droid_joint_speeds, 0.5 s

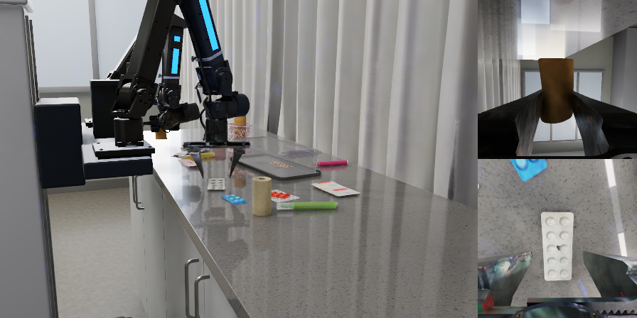R joints 24 111 40 -19 -1 -49, 228 -153 31, -1 -1 -100, -94 33 1, 68. L joints 8 125 28 15 -71 -82, 198 439 78, -8 94 -33, -100 -9 -1, 32. Camera -118 -1252 311, 34 92 -20, 94 -35 0

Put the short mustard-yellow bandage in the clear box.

[0.00, 0.00, 0.00, 0.00, 0.00, 0.00, 0.19, -0.30, -0.35, 0.33, -1.10, 0.43, -0.57, 0.76]
